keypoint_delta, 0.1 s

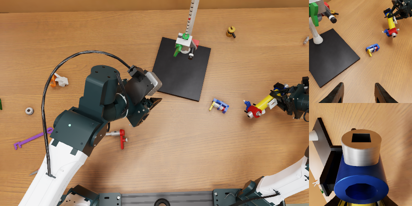R 410 838 305, -59 67 45, 46 74 -50, 28. L 1 634 234, 71 56 43, 56 -7 -83, 34. Camera 928, 0 95 32, 100 0 0

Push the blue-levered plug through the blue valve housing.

R472478513502501492478463526 L500506491499504498502487511
